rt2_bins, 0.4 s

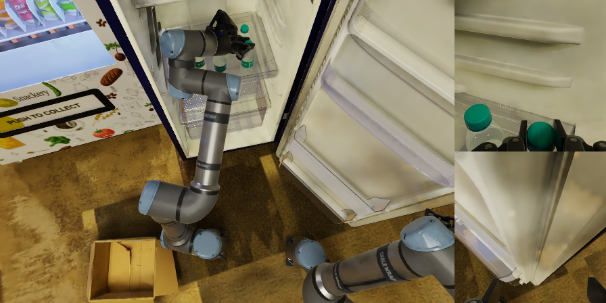R 142 -443 726, 49 -1 -87, -1 -100 0, 88. L 678 96 682, 48 -69 -55, -81 -59 4, 30. Camera 31 78 1490, 30 7 -95, 9 -100 -5

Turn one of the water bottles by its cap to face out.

0 128 128 128 128 128 128 0 132 115 128 133 126 211 202
